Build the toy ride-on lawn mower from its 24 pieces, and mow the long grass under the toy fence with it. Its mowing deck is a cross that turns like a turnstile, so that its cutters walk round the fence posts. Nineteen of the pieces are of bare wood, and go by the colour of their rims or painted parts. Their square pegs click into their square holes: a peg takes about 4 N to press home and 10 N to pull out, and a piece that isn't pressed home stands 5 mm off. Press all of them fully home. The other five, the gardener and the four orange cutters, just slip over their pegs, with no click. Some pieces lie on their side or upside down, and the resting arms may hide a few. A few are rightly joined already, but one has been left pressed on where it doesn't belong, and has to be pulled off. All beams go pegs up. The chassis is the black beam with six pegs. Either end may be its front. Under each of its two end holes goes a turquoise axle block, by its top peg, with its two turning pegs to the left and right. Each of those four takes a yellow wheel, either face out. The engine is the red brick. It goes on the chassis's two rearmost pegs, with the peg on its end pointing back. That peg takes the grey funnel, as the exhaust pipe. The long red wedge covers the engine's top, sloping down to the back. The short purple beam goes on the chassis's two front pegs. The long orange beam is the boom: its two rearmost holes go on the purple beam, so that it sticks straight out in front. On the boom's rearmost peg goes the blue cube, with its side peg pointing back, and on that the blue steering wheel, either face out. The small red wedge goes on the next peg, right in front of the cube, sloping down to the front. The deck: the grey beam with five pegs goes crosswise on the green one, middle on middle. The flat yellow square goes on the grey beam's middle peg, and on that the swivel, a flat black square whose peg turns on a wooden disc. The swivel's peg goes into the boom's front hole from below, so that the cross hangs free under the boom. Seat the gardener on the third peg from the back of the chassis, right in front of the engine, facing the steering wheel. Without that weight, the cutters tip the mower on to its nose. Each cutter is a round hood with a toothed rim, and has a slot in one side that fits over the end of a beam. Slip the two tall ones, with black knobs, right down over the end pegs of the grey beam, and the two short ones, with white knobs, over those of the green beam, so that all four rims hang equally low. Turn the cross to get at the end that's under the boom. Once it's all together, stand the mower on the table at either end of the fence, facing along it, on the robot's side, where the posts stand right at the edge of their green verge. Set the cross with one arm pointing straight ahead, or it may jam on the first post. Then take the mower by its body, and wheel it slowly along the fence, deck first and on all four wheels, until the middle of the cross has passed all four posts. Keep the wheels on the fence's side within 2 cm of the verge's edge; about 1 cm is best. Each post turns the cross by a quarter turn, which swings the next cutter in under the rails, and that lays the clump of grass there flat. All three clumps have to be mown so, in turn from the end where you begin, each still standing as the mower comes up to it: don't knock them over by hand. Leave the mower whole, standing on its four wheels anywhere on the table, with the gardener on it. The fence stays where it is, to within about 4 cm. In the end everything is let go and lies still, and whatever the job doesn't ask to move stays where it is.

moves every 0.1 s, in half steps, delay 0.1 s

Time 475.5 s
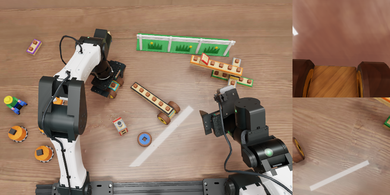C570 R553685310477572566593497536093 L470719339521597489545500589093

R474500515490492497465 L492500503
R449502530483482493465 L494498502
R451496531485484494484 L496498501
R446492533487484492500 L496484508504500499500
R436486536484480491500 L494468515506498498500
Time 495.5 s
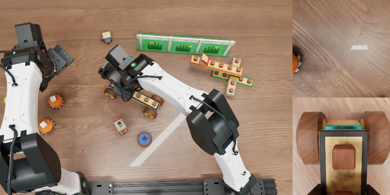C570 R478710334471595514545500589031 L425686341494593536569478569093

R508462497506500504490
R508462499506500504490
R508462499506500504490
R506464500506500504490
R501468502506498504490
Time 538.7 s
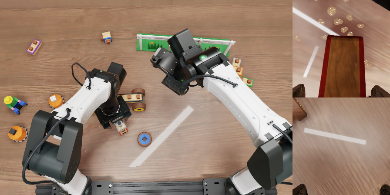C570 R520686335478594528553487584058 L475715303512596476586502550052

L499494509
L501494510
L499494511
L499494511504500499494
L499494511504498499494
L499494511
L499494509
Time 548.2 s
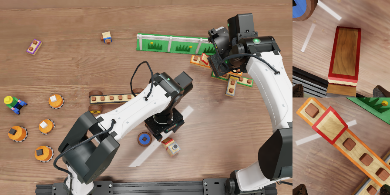C570 R560685348494593535590489543058 L515703291515590459583511555058

L510472522478508467500
L513470521484504465500
L511468520487502467500
L506472525485500469500
L506476523489500474500
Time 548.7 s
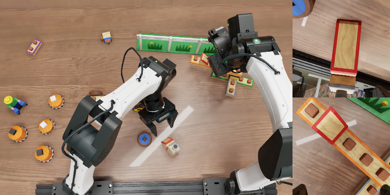C570 R560685348494593535590489543058 L513701294529578444584508554058

L511484515494502477500
L515490507497500480500
L516496503496500482500
L511498502497498486500
L504500501497498491500
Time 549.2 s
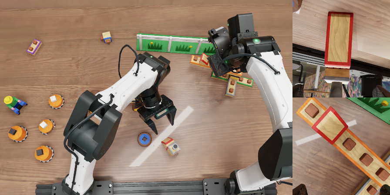C570 R560685348494593535590489543058 L515701295536573441584502554058

L503498501497500492500
L501496504
L501496504
L499496504
L499496504
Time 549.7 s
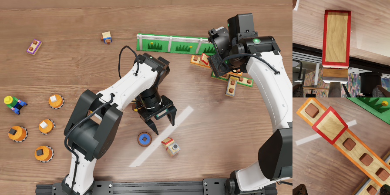C570 R560685348494593535590489543058 L515701295538571441584501554058

L501496502
hold
hold
hold
L513498477
L524498452
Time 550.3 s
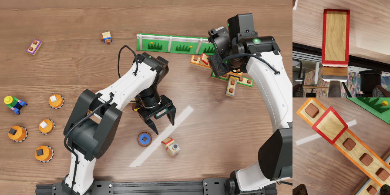C570 R560685348494593535590489543058 L516701295539571441584500554058

L526516434
L528522421501502502500
L520516436
L512526454497498503500
L507530470497496503500
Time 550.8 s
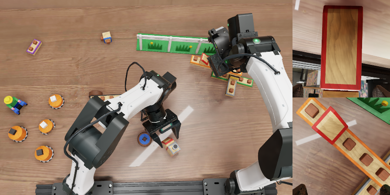C570 R560685348494593535590489543058 L520709284537570439585501553058

L507532477498498505500
L509530471498498505500
L511530469498500505500
L508528468494500506500
L507522472496500506500
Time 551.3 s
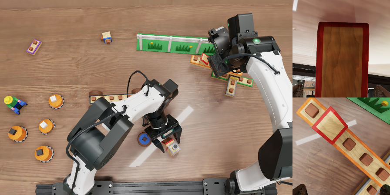C570 R560685348494593535590489543058 L521715281538571440584501554058

L506520475
L503514478
L502508482
L503504490499498503500
L505502496500498500500
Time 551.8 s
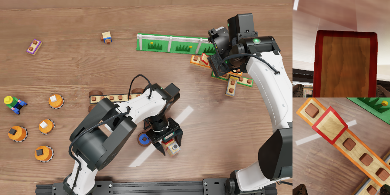C570 R560685348494593535590489543058 L522717280537571440584501554058

L507500502501498497500
L505500502
L506500500502498499493
L506500498502500499493
L506500498
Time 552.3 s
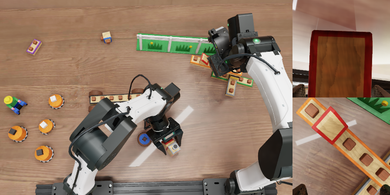C570 R560685348494593535590489543058 L523717280538571440584500554052

L504500499
L504500499
hold
L502500499500498500495
L502500499500498500495
hold
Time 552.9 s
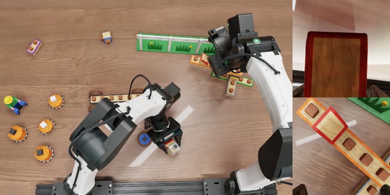C570 R560685348494593535590489543058 L523717281539571441584500555047

L499498496
L499498496
L499498496
L499498496500500500494
L499498498500500500494
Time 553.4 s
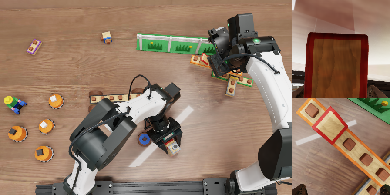C570 R560685348494593535590489543058 L523717280539571441583501555044

hold
hold
hold
hold
L502496499502502499460
L502496499502502499460
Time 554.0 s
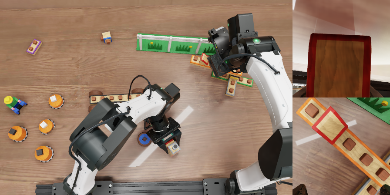C570 R560685348494593535590489543058 L523717280539571441583501555031

L500498500502502499470
L501498502502500499470
L501498502502500499470
hold
hold
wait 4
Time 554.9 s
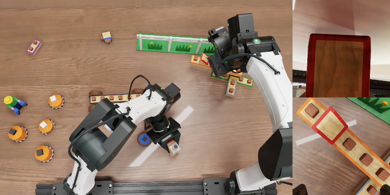C570 R560685348494593535590489543058 L523717280539571441583500555031

hold
L504482505503500497490
L508464510507500496490
L507448508509506490490
L507440508511512488490
L507446508514522480490
L506452506519530475490
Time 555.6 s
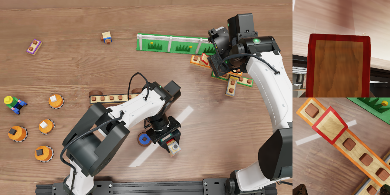C570 R560685348494593535590489543058 L523709280539571442585496552031

L502454506521536470490
L503452509523538467490
L502450518527540461490
L502450525530538458490
L494454532532536457490
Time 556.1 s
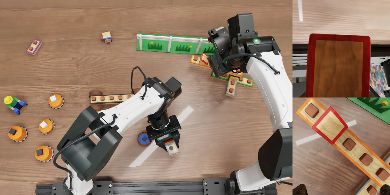C570 R560685348494593535590489543058 L521701279538571441592476531031

L488460540532534457490
L478468552534530457490
L473476558536530456490
L466480560538528457490
L461484558539528459490
